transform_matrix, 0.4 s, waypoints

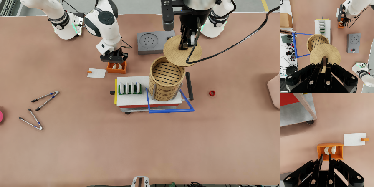R 296 -129 83, 0 0 -100, -12 -99 0, 27. L 477 171 477, 1 2 -100, -100 -3 -1, 13. Camera 829 27 933, -35 -2 -94, 0 100 -2
right matrix: 0.993 -0.118 -0.001 0.296 -0.118 -0.993 -0.003 -0.129 -0.001 0.004 -1.000 0.083; gripper: 0.027
left matrix: 0.030 -0.999 0.013 0.477 -0.999 -0.030 0.021 0.171 -0.021 -0.014 -1.000 0.477; gripper: 0.013

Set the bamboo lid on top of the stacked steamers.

right matrix: 0.993 -0.118 -0.002 0.296 -0.118 -0.993 -0.004 -0.129 -0.001 0.004 -1.000 0.083
left matrix: 0.047 -0.999 -0.001 0.517 -0.999 -0.047 0.004 0.144 -0.004 0.001 -1.000 0.461; gripper: 0.000
